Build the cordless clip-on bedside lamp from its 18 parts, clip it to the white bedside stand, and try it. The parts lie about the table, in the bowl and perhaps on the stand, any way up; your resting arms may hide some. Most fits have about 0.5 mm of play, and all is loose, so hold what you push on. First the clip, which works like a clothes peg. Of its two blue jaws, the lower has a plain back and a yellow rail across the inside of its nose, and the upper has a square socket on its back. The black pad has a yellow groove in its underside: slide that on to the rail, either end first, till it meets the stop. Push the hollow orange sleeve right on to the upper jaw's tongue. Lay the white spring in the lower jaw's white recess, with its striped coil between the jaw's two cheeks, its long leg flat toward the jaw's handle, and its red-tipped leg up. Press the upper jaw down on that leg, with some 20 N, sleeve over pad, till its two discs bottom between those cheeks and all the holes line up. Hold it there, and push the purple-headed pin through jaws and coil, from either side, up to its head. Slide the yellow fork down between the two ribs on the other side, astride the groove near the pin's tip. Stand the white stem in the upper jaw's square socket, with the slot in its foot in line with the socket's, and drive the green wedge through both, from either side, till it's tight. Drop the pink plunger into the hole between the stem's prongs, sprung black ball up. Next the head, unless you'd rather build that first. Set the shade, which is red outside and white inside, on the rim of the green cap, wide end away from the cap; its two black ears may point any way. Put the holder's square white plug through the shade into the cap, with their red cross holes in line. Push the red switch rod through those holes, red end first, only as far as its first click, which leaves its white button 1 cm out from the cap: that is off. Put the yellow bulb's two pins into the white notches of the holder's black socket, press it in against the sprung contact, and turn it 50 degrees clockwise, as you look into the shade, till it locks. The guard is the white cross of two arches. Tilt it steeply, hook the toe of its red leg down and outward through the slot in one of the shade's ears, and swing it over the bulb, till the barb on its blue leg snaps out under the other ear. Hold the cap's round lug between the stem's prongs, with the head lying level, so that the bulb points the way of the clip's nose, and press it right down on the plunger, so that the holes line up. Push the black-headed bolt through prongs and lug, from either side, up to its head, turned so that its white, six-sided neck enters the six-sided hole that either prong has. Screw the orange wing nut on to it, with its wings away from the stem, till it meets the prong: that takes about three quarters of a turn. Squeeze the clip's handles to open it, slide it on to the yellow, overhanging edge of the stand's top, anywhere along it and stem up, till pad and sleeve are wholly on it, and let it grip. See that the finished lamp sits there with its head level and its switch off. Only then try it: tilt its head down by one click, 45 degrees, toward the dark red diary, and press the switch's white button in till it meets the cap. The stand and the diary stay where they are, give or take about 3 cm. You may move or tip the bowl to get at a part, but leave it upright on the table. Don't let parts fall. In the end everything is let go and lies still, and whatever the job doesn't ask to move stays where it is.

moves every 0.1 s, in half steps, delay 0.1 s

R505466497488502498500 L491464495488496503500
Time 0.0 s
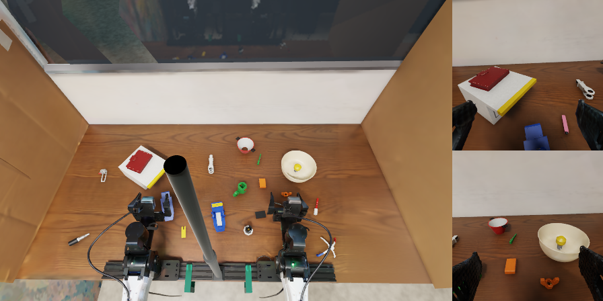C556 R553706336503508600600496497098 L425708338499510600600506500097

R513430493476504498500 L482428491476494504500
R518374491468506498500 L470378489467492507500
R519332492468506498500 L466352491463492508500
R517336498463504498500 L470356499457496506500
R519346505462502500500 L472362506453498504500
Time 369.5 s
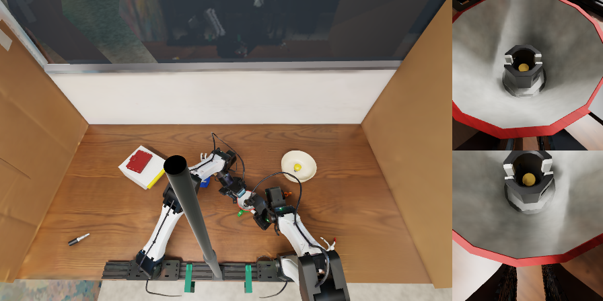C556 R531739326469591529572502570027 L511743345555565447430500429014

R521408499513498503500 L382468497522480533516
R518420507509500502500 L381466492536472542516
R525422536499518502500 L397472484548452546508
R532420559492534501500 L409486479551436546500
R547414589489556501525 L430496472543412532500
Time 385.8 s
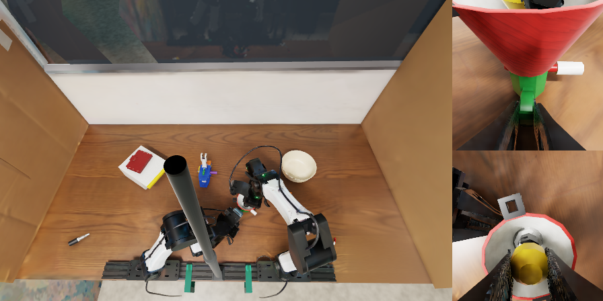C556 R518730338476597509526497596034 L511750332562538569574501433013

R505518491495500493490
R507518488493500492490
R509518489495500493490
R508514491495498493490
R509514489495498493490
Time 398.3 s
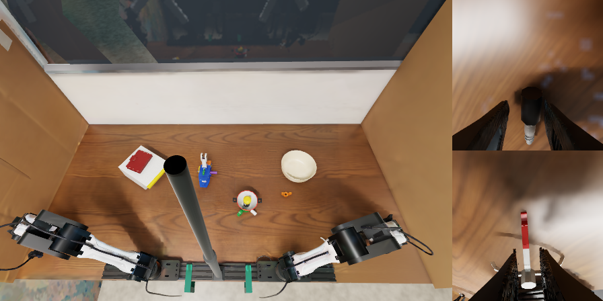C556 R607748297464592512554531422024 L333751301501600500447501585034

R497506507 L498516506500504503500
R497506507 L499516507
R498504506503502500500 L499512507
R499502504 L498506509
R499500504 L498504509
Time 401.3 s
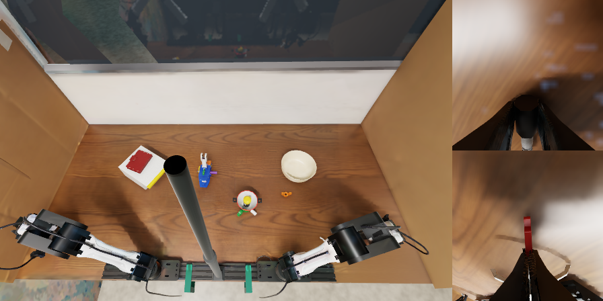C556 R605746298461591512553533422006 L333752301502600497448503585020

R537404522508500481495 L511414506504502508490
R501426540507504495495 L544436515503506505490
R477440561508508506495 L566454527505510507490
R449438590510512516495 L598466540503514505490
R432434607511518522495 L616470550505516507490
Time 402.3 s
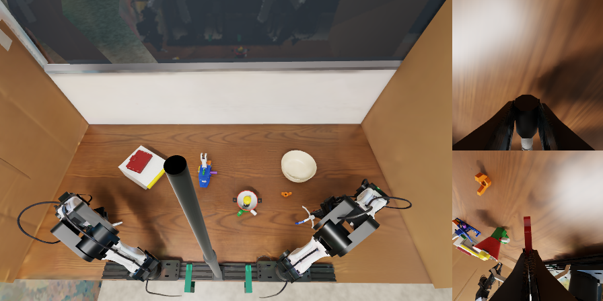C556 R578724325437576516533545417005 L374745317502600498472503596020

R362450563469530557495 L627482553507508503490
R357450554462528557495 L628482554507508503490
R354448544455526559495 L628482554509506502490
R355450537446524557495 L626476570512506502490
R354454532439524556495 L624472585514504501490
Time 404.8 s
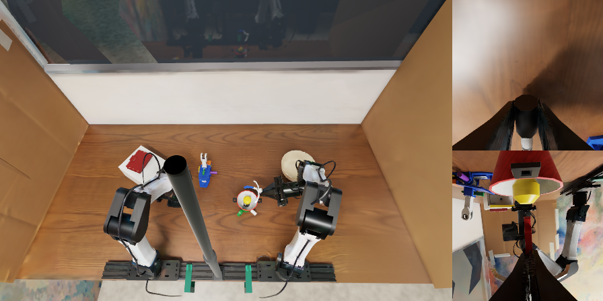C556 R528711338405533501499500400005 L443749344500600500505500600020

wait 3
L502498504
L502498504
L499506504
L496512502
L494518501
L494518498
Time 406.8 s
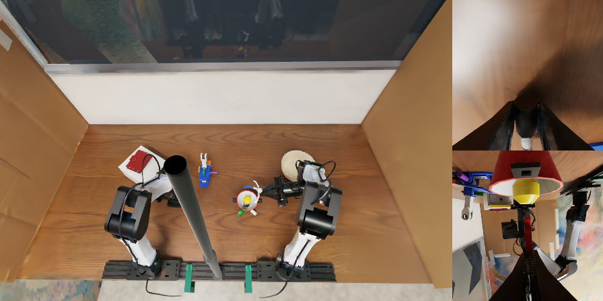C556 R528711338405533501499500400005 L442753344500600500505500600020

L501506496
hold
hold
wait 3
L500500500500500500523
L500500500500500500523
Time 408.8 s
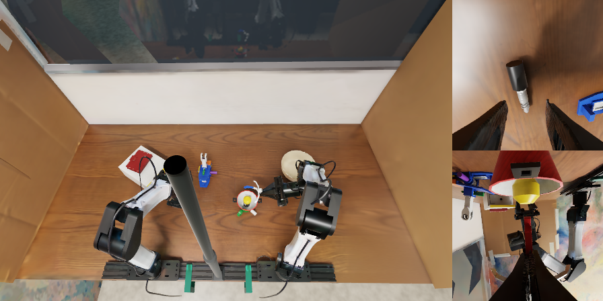C556 R528711338405533501499500400005 L450741345507597521532477592036

L555460493562600509500
L559462491562602512500
L561464488562604512500
L565464486564606513500
L562464486564606513500
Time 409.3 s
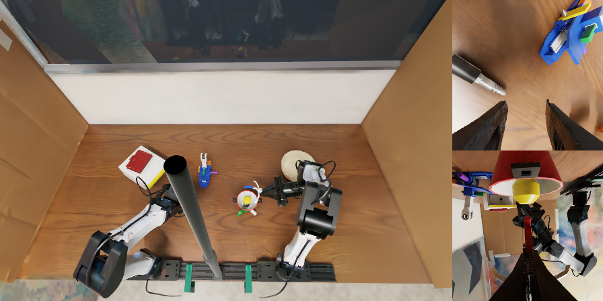C556 R528711338405533501499500400005 L461734346529580552575447539036

L560464486566604514500
L562472483564606513500
L568480480562608512500
L574460490568610511500
L582442500575612509500
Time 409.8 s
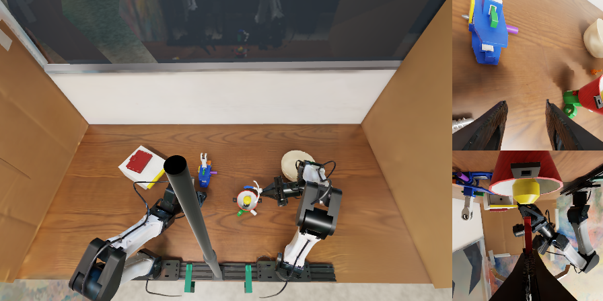C556 R528711338405533501499500400005 L472730346560560553580451466036

L585436496580614505500
L586430495583614502500
L587438480582616500500
L588440473581618498500
L574448472571602495500
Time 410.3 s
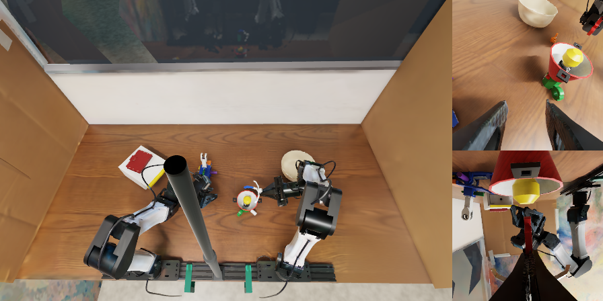C556 R528711338405533501499500400005 L487725345585548523536479409036

L562448478566584491500
L549482470543558491500
L543520463522538495500
L531522468508522496500
L517510475503514497500
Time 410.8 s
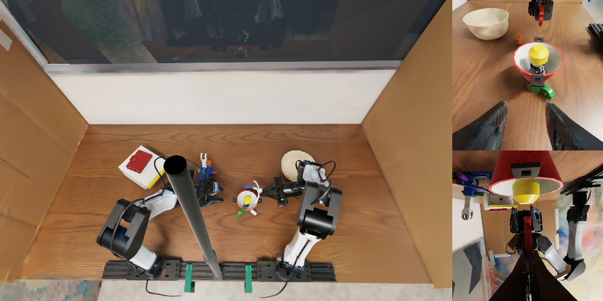C556 R528711338405533501499500400005 L494726341590544503503500400036

L511494483501508496500
L511490486501508496500
L510492488501508496500
L510490488501508496500
L509492489500506497500
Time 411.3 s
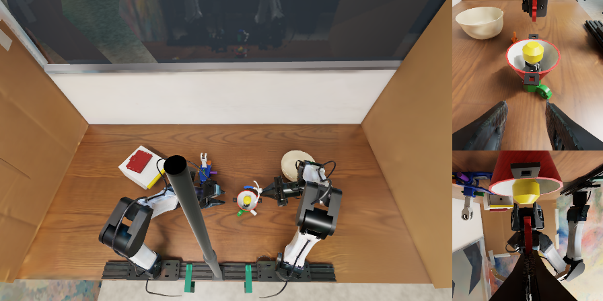C556 R528711338405533501499500400005 L495726340590543501501500400036

L508494493
L504494498
L502496501
L500496503
L500496503
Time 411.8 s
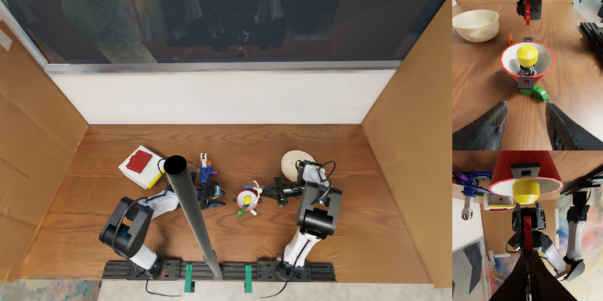C556 R528711338405533501499500400005 L495726339590543499499500400036

L500496503
L500496503
L502496504
L502496504
L500496503
L500496503
L500496503
L500496503
L500496503
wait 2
L520494511504502498500
L536490519507504498500
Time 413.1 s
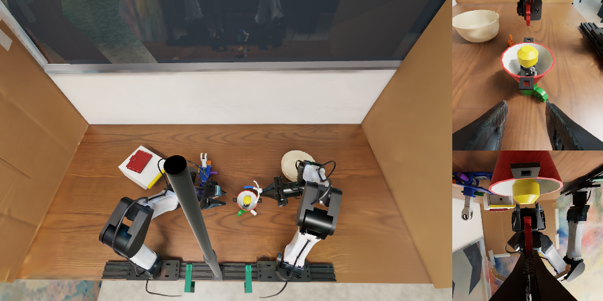C556 R528711338405533501499500400005 L496725339590543499499500400036

L539494521507504498500
L532518511
L526532503495498503500
L522536498491496505500
L515536497491496505500
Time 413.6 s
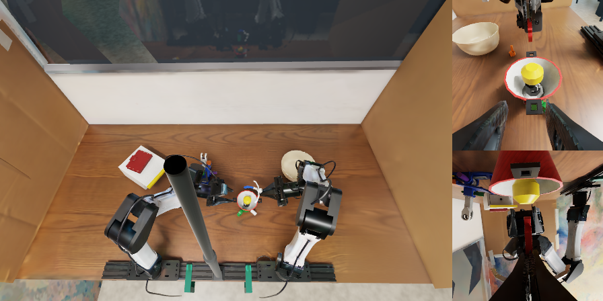C556 R528711338405533501499500400005 L503724341591540497495505400036

L511532496491496505500
L507534495491496505500
L508534493491496505500
L506536492491496505500
L503538490491496505500
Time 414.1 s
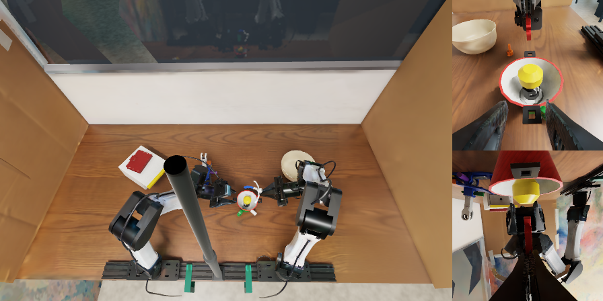C556 R528711338405533501499500400005 L506726340591541497495504400036

L499536492491496505500
L495534491492496507500
L492534491491496508500
L492534491492496507500
L492532491492496507500
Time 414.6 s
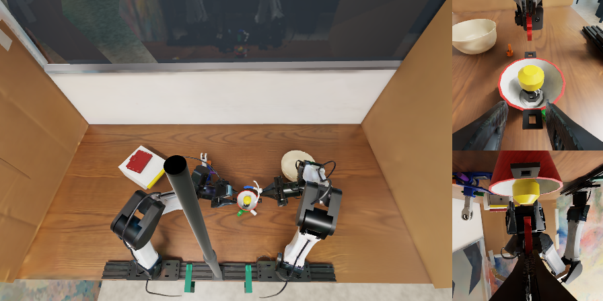C556 R528711338405533501499500400005 L507726340591541498496504400036

L493532489491498505500
L495526491493498505500
L497516495
L498506499
hold
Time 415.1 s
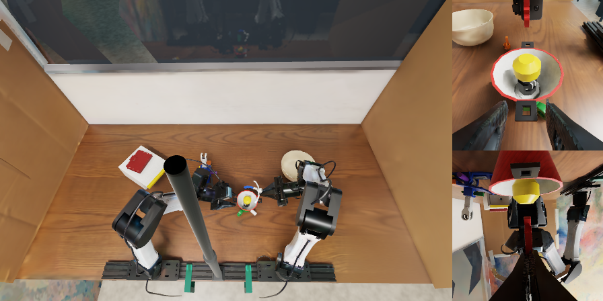C556 R528711338405533501499500400005 L506730339590543497497500400036

hold
L500500500500500500464
L500500500500500500464
L498502499497500500481
L498502499497500500481
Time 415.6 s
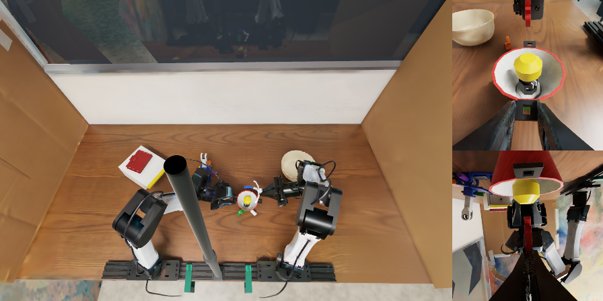C556 R528711338405533501499500400005 L506730339590543498497501400020

L498500499498500499481
L500500497
hold
hold
hold
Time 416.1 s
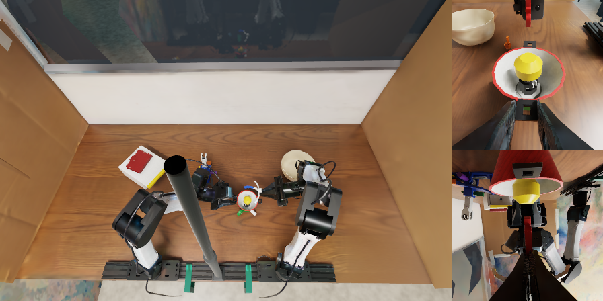C556 R528711338405533501499500400005 L506730339590543498498500400020

R507512501500504500495
R512520502502508501495
R514524501502510501495
R515522504499508502495
R512518504499506502495
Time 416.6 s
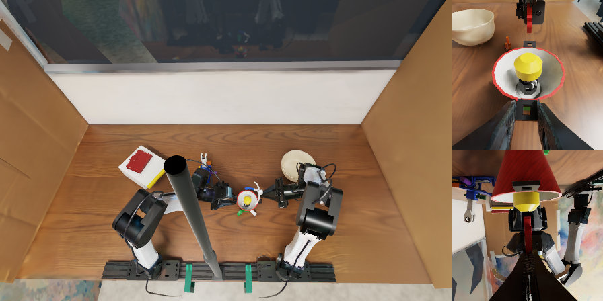C556 R530714337406533504496501400005 L506730339591542498498500400020

R510518503500506503495
R509514502
R509514502
R509514502
R509514502503502500495
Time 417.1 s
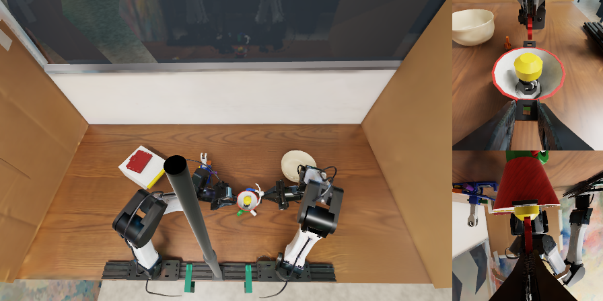C556 R531717337405532505494498400005 L506730339591542498497500400020

R506510502
R506506502
R504506501
R504504501
R504504501
R504504501
R504504501
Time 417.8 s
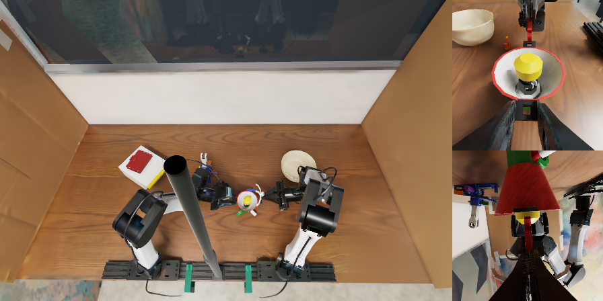C556 R531718337405532505494499400005 L506730339591542498497500400020

R504502501
hold
hold
hold
hold
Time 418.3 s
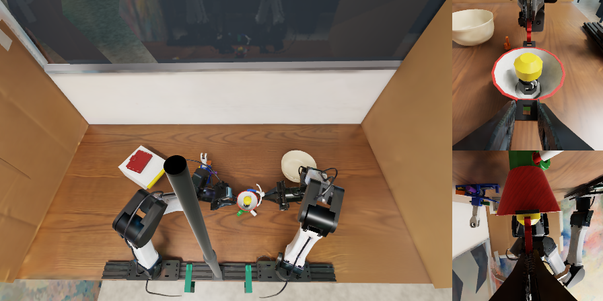C556 R531718337405532506494500400005 L506730339591542498497500400020

R497502500
R496506499498498499495
R498508499
R501510498
R501510498
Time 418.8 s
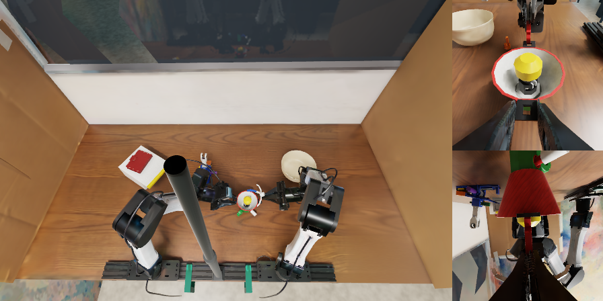C556 R532719337406532506494500400005 L506730339591542498497500400020

R503512497
R503508500
R501504498
hold
hold
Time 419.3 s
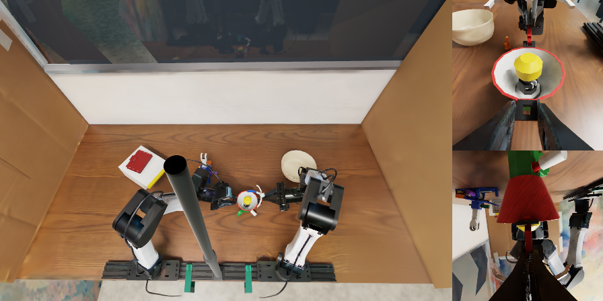C556 R532720337406532505495499400005 L506730339591542498497500400020

hold
R498502499499500494495
R496504499499500489495
R491500498496500479495
R490498497497500472495
R490498497495500465495
R488500498492502463495
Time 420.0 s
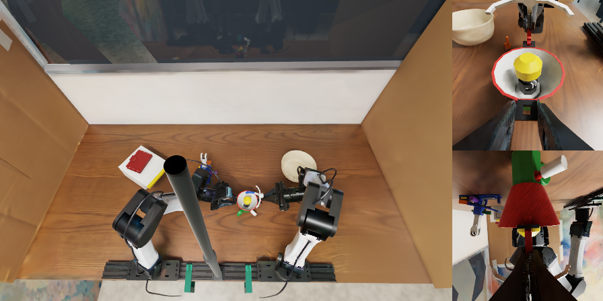C556 R531722337410544506495502400005 L506730339591542498497500400020

R488500498491504460495
R490502500490504458495
R490502500489506456495
R490502500490506451495
R492502501492508450495
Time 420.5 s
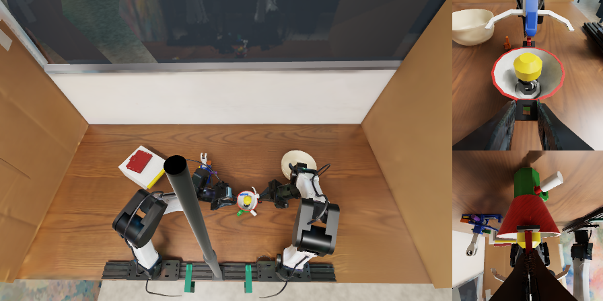C556 R528723337426567504497502400005 L506730339591542498497500400020

R492502501492510450495
R493504502493510448495
R496502505496510448495
R497504503494510447495
R497504500493510448495
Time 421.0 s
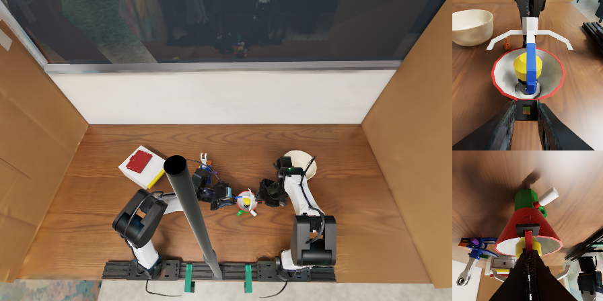C556 R526725337451587502497501400005 L506730339591542497497500400020

R499502502496510463495
R502500504498508478495
R503498503499508489495
R500498503499506492495
R500498503499504494495
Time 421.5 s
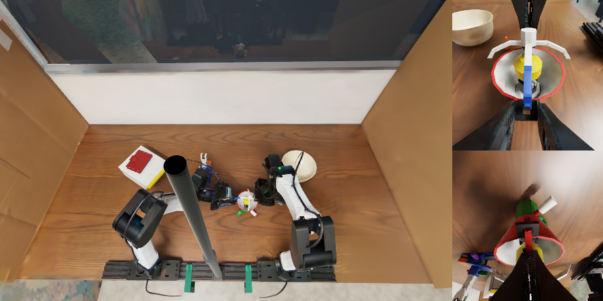C556 R526725337463593502495500400005 L506730339591542497497500400020

R502496501499502494495
R502496501499502494495
R502496501499502494495
R502496501
R502496501
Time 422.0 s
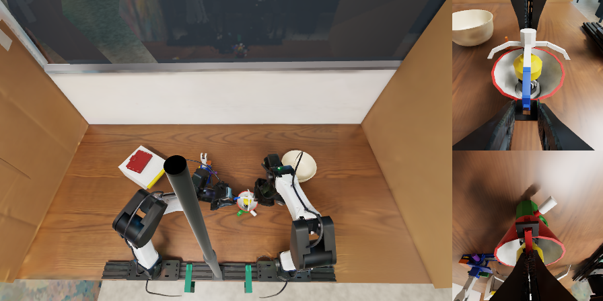C556 R526725337464593502494500400005 L506730339591542497497500400020

R500496503
R502496504
R499496504 L499500504
R497496503 L499500504
R496496505 L499500504
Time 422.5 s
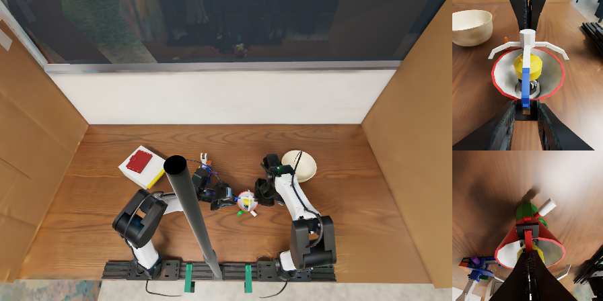C556 R526725337466594501493499400005 L506730338591542497496500400020

R496496505
R497496503503500500495
R497496503504500498495
R497498503505500491495
R499500502503500487495
R499500502501500483495
R500500503501502483495
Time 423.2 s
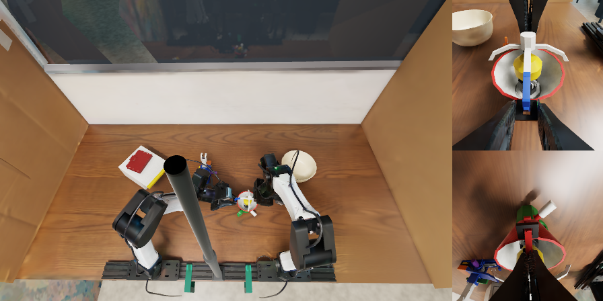C556 R526725337472596502494500400005 L506730338591542497497500400020

R502502504500502487495
R505504504500502490495
R505504504501502493495
R506504502501502493495
R506504502502502494495
